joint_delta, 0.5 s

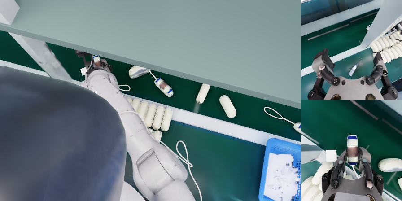R joints -44 -110 35 -43 -70 17 39, 493 209 56, 56 38 -74, 59 -81 2, 30. L joints 101 -68 -136 -112 33 -48 -65, 362 448 232, 77 -31 -57, -37 -93 1, 121. Camera 149 -101 961, 28 8 -96, 27 -96 0

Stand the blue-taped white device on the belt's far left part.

R514459512622511478422470
